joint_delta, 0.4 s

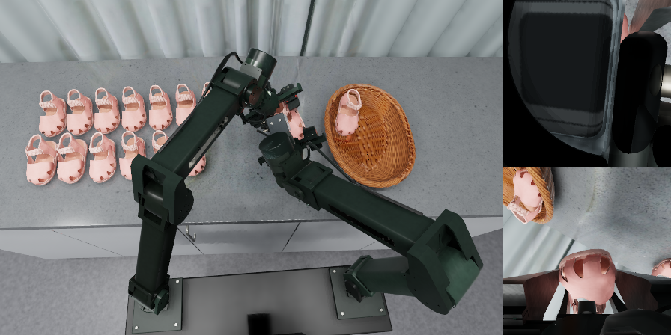R joints 37 83 49 -8 41 0, 365 -114 158, 84 -18 -51, -8 89 -45, 67. L joints -34 127 121 -52 20 -47, 425 -102 172, 22 -58 -79, -6 80 -60, 58. Camera -23 17 823, 41 -3 -91, -7 -100 0

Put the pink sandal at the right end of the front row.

R498500500501501500494 L501502506491496504494
